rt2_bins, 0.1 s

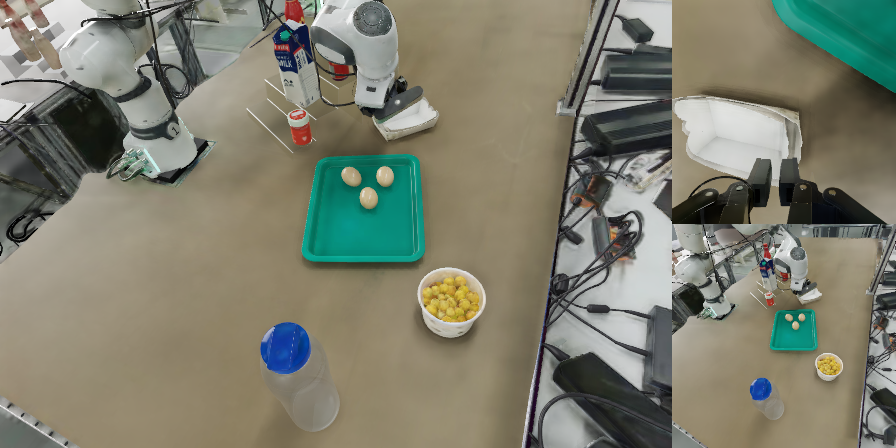R 541 271 79, -13 45 -88, -65 -71 -27, 8. Camera 880 -597 728, -35 55 -76, 90 41 -12

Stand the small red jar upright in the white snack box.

0 119 121 133 123 129 120 223
